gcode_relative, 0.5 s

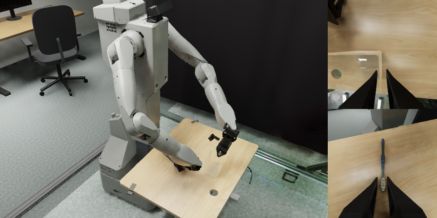R 360 -210 19, -72 33 -61, 42 91 -1, 23. L 590 -79 94, -26 -4 -96, 3 100 -5, 21. Base. Camera 919 -1411 1347, -39 73 -56, 88 48 0

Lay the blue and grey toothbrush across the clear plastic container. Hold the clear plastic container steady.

T1 G91 G1 X-6.7 Y8.2 Z8.5 A0.4 B0.3 C0.3 S0.0
T2 G91 G1 X0.0 Y-0.4 Z0.1 A-0.1 B0.1 C0.2 S0.0
